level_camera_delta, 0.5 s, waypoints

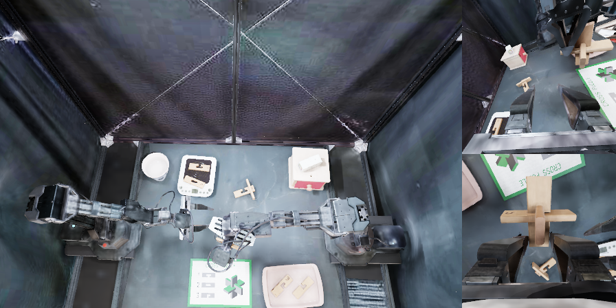R 9 1067 196, -4 100 -1, -92 -3 38, 28. L -70 1097 266, 94 34 7, -4 30 -95, 49. Camera 1257, 0 90 43, 100 -1 0

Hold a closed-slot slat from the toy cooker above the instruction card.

R467568441486561526472 L446544620515485568501
